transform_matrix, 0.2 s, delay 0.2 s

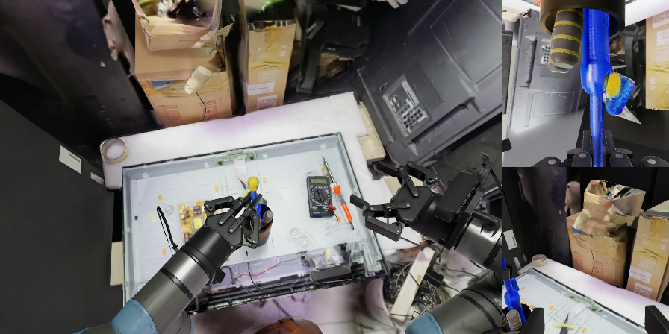R 488 -205 373, 74 57 -35, 61 -79 0, 87. L 508 2 317, 65 -72 -22, 74 67 -3, 11. Camera 307 44 921, 41 -7 -91, -18 -98 0
right matrix: 0.274 0.611 0.743 0.488 0.210 -0.792 0.573 -0.205 0.939 -0.001 -0.345 0.373; gripper: 0.087
left matrix: -0.168 0.737 0.654 0.508 0.144 0.675 -0.724 0.002 -0.975 -0.028 -0.220 0.317; gripper: 0.011

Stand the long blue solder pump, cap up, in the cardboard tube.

right matrix: 0.274 0.610 0.743 0.488 0.210 -0.792 0.573 -0.205 0.938 -0.001 -0.345 0.372; gripper: 0.088
left matrix: -0.167 0.737 0.655 0.509 0.143 0.675 -0.724 0.002 -0.976 -0.028 -0.218 0.317; gripper: 0.052
